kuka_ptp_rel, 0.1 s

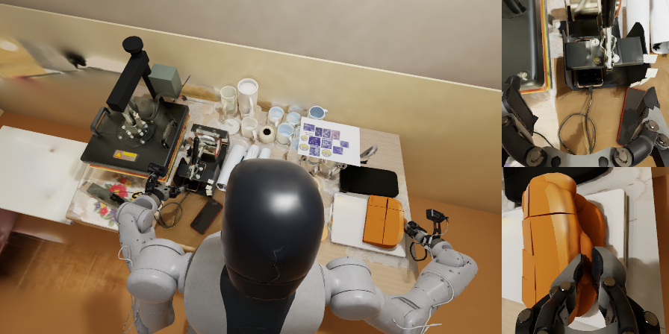R joints -106 -44 139 -65 -16 -43 63, 280 -650 94, 68 22 -70, -10 -92 -38, 9. L joints 109 -81 -124 -133 51 -30 -60, 351 354 214, 79 -20 -58, -24 -97 1, 121. Camera -20 19 1212, 42 2 -91, 8 -100 2

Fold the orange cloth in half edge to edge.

R: PTP_REL {A1 -0.33, A2 0.48, A3 -0.82, A4 0.56, A5 0.12, A6 -0.23, A7 -1.05}
R: GRIP(0.0)
